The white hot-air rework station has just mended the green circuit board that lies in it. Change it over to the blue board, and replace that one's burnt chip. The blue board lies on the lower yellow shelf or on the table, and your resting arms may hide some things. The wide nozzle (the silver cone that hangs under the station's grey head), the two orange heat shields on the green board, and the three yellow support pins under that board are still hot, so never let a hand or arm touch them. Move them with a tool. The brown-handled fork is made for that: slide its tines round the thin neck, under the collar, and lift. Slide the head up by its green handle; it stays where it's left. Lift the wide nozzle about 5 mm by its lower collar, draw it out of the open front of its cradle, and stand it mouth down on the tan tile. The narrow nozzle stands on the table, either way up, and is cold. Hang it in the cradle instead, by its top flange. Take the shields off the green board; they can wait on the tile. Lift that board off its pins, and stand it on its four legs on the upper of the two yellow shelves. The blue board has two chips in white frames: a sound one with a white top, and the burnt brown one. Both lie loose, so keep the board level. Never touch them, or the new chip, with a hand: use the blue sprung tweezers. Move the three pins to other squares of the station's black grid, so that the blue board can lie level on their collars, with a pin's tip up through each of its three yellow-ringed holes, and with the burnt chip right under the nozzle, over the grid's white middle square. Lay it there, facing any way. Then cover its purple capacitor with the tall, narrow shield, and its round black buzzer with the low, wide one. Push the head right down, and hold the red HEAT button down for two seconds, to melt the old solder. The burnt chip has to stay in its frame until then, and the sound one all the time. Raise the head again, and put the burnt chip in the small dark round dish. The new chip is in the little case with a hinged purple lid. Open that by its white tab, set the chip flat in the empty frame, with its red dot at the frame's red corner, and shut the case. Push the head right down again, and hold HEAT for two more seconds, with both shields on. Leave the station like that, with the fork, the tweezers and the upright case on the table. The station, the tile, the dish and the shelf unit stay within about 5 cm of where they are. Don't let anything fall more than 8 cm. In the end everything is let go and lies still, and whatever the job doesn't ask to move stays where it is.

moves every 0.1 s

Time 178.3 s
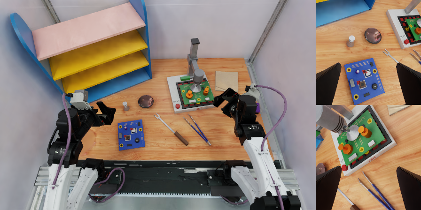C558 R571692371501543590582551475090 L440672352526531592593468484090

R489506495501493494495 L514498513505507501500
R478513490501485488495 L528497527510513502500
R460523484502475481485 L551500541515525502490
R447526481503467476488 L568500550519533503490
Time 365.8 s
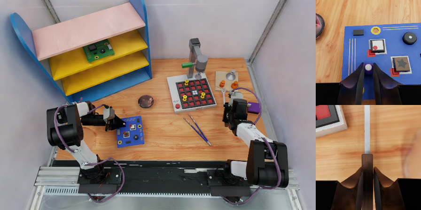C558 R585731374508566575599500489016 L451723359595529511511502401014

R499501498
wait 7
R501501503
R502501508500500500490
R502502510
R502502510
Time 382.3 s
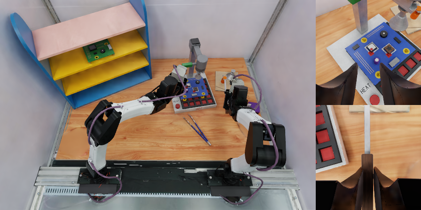C558 R587724391509562578599500489016 L525695404553527581584499445035

L495433487508551494500
L493437483507551495500
L489442480506551496500
L488449483504550496505
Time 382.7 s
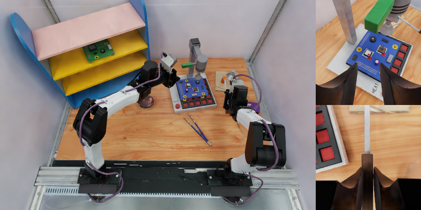C558 R587724391509562578599500489016 L519683406580523555557497418036

L487458484502548497505
L488461487502542497505
L489471490501537498500
L491483492500527499500
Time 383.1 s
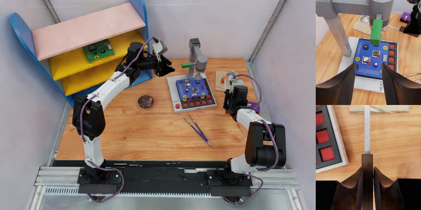C558 R587724391509562578599500489016 L513670409594518529529500404041

L493484496501519498500
L497493492500513498500
L502499490500510499500
L503501490499508499500
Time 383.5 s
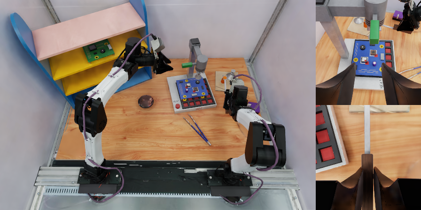C558 R587724391509562578599500489016 L512669409596518521521500402041

L502501492499506499500
L502499492500506498500
L502498492500506498500
L502498492500506498500
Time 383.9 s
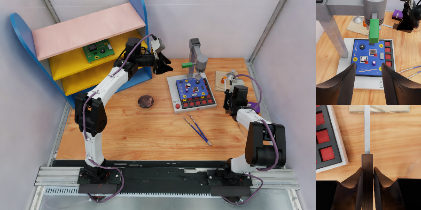C558 R587724391509562578599500489016 L512670409596519520521500402041

L502498492500506498500
L502498493500505499500
L501499496500504499500
L500499498
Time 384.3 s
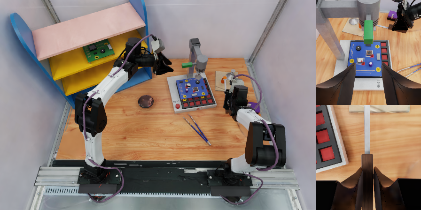C558 R587724391509562578599500489016 L513669407597517516516499401041

hold
hold
L499500503
L499500503
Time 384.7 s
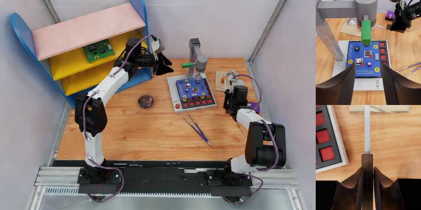C558 R587724391509562578599500489016 L513669407597517514515499401041

L499499503
L499498502
L499497502
L499497502
R491490495499497501490 L499497502
R482479490499493501490 L499497502
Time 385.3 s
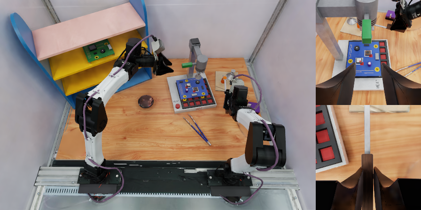C558 R587724390509562578599500489016 L513670407597517514515499401041

R465476477498487501490 L499497501
R450476468498482501490 L500497501
R441482464498479501490
R442494460497479501490
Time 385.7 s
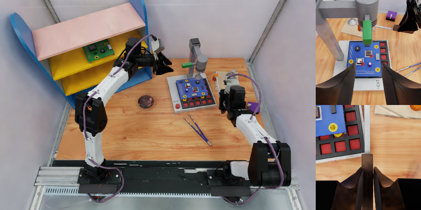C558 R574713384497557582600501503016 L513669407597517515515499401041

R448502459496480499490
R451504460496481498490
R454500464497483498490
R458497468498485498490
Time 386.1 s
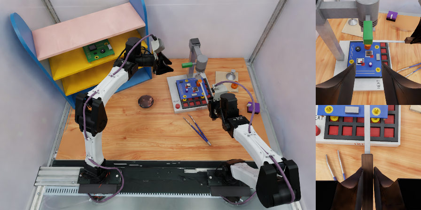C558 R560711375482557580598502521016 L513669407597517515515499401041

R466488481500488499490
R473480492502491499490
R485493499498496498490
R491503504495498497490
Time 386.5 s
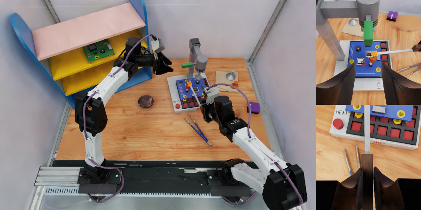C558 R549709370471556578594501534016 L513669407597517515516499401041

R496504506495500497490
R498503505496501498490
R498495504
R498490505
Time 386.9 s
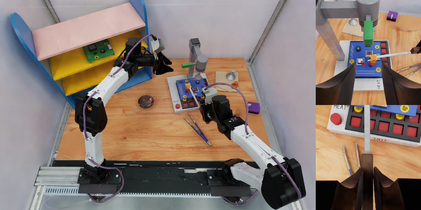C558 R549712370472560575594501534016 L513669407597517515516499401041

R497490505
R497490505
R497491504
R499496502
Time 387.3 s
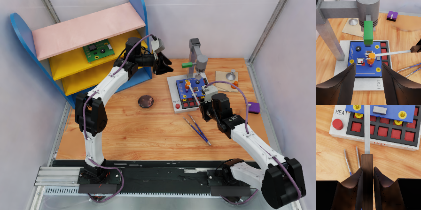C558 R549709371472558577594500534016 L513669407597517515516499401041

hold
R500504499
R500503499
hold
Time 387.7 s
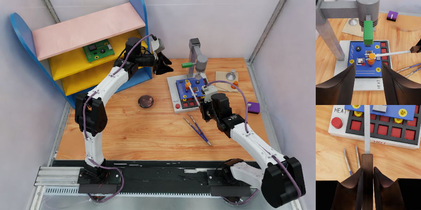C558 R549710371473560576594500533016 L513669407597517515516499401041

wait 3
R499502501499499500490
R498505502498500499490
R498505502
R499503502
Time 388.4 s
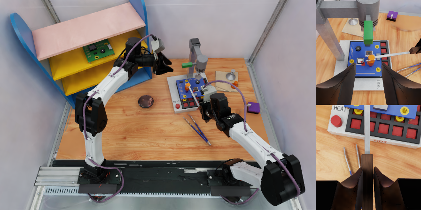C558 R548711371473561574594500534016 L513669407597517515516499401041

hold
R500498502
R500498501
R500498501
R500498501
hold
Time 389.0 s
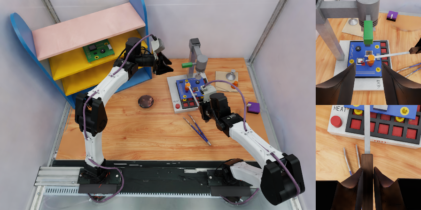C558 R548711371474561575594500533016 L513669407597517515516499401041

hold
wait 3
R500505500498500499490
R500509500497500499490
R500513500495500498490
